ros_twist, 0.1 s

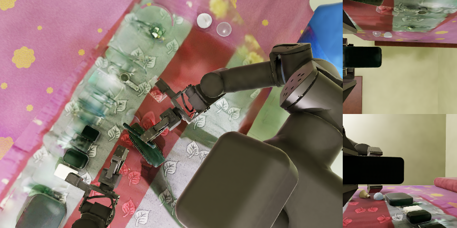R 287 -15 186, 25 97 -1, 0 -1 -100, 42. L 324 59 187, 25 -97 -1, 0 -1 100, 67. Camera 155 28 1224, 11 -15 -98, -80 -60 0

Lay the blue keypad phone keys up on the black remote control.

right_twist: {linear: {x: 0.004, y: 0.007, z: 0.006}, angular: {x: 0.00, y: 0.00, z: 0.00}}
right_gripper: {position: 0.027}
left_twist: {linear: {x: 0.000, y: 0.000, z: 0.000}, angular: {x: 0.00, y: 0.00, z: 0.00}}
left_gripper: {position: 0.068}
